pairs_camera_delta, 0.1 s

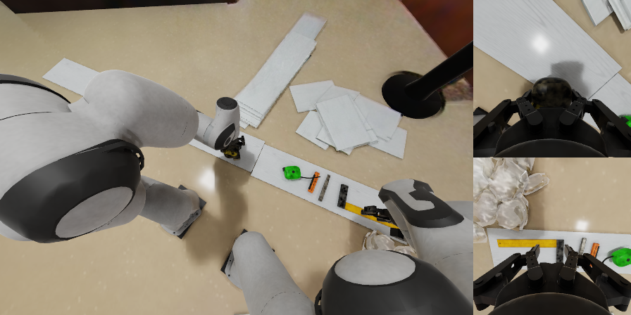R 553 236 621, 0 32 95, -93 -36 13, 55. L -30 -42 801, 0 42 91, 98 -18 8, 80. Camera 830, 0 -33 -94

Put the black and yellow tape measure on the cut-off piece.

R: position x=+0 y=+0 z=+0 rotation rx=+0.0 ry=-0.1 rz=+0.0 grip=+1 | L: position x=+103 y=+26 z=-2 rotation rx=-2.3 ry=+1.4 rz=-1.5 grip=-40
